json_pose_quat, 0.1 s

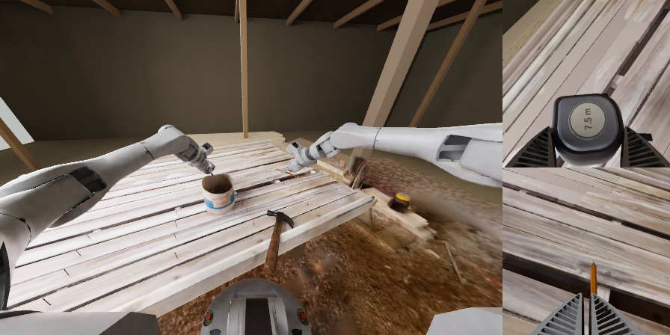R 601 -167 244, 62 32 -71, 62 -77 19, 6. L 630 294 255, 75 9 -66, -35 -79 -50, 75. Base. Camera -116 24 663, 88 0 -48, -1 -100 0
{"right": {"position": [0.601, -0.167, 0.244], "rotation": [0.039, -0.861, -0.340, -0.376], "gripper": 0.006}, "left": {"position": [0.630, 0.294, 0.255], "rotation": [0.169, -0.868, 0.273, -0.379], "gripper": 0.075}, "base": [0.000, 0.000, 0.000]}

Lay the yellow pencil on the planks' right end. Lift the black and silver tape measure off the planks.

{"right": {"position": [0.612, -0.219, 0.235], "rotation": [0.012, -0.836, -0.368, -0.406], "gripper": 0.000}, "left": {"position": [0.633, 0.242, 0.256], "rotation": [0.158, -0.843, 0.342, -0.385], "gripper": 0.034}}
